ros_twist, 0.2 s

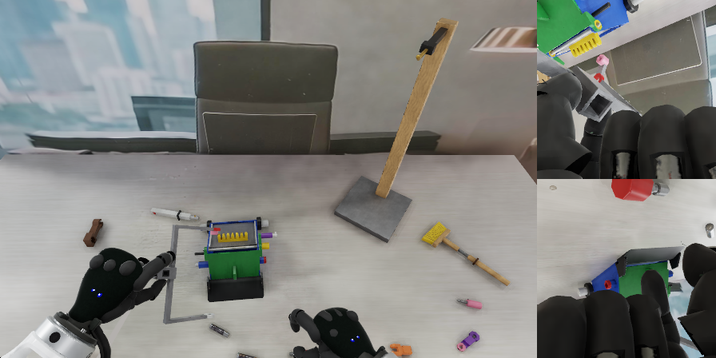R 288 -71 63, 2 78 -63, -100 -2 -6, 23, tips -16 -132 191, -8 -160 191, -19 -117 104, -8 -115 99, 5 -116 88. L 371 162 160, 39 -60 -70, 85 -5 52, 17, tips -14 143 197, -11 163 190, -13 122 113, 1 121 103, 13 122 90. Camera 90 -16 695, 69 -1 -73, -2 -100 0

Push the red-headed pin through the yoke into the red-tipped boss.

right_twist: {linear: {x: -0.041, y: -0.125, z: -0.039}, angular: {x: -0.02, y: 0.17, z: -0.34}}
right_gripper: {position: 0.030}
right_thumb: {thumb_x: -0.009, thumb_y: 0.010, thumb_z: 0.005}
right_index: {index_x: -0.007, index_y: -0.012, index_z: 0.007}
right_middle: {middle_x: 0.000, middle_y: 0.000, middle_z: 0.000}
right_ring: {ring_x: 0.000, ring_y: 0.000, ring_z: 0.000}
right_little: {little_x: 0.000, little_y: 0.000, little_z: 0.000}
left_twist: {linear: {x: -0.002, y: -0.034, z: 0.025}, angular: {x: 0.37, y: -0.12, z: -0.31}}
left_gripper: {position: 0.000}
left_thumb: {thumb_x: 0.000, thumb_y: 0.000, thumb_z: 0.000}
left_index: {index_x: 0.000, index_y: 0.000, index_z: 0.000}
left_middle: {middle_x: 0.000, middle_y: 0.000, middle_z: 0.000}
left_ring: {ring_x: 0.000, ring_y: 0.000, ring_z: 0.000}
left_little: {little_x: 0.000, little_y: 0.000, little_z: 0.000}
